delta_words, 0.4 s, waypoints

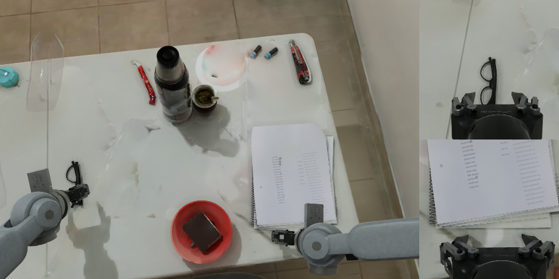R 238 1177 126, 1 99 17, 100 1 -7, 100. L -380 1111 246, -9 92 39, 97 -1 23, 72. Camera 1182, 0 94 33, 100 0 0

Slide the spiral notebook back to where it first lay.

R right 1 away 36 tipaway 0 open 1 L right 0 tipaway 0 open 1
